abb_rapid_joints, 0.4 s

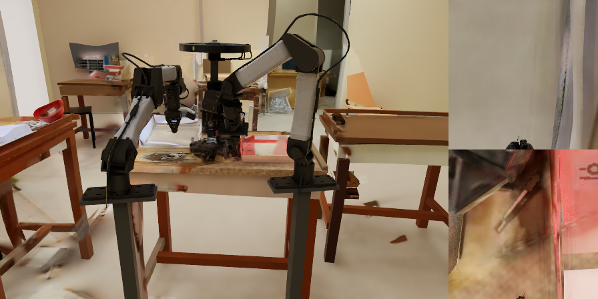R joints 55 87 54 -50 22 70, 207 -97 61, 37 -14 -92, -29 -96 3, 0. L joints -18 148 148 -89 0 78, 468 129 66, 1 1 -100, -99 11 -1, 3. Camera -873 83 413, 94 -12 -31, -13 -99 0
T_ROB_R: MoveAbsJ [55.4,87.3,53.6,-49.8,22.4,69.7], vmax, fine, tool0;
T_ROB_R: g_MoveTo 0.0;
T_ROB_L: MoveAbsJ [-18.3,148.2,147.6,-88.8,-0.3,77.6], vmax, fine, tool0;
T_ROB_L: g_MoveTo 3.1;

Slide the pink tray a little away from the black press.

T_ROB_R: MoveAbsJ [51.9,91.1,48.8,-38.1,21.4,65.2], vmax, fine, tool0;
T_ROB_L: MoveAbsJ [-18.1,145.8,135.0,-78.0,-0.1,77.9], vmax, fine, tool0;
T_ROB_L: g_MoveTo 0.0;
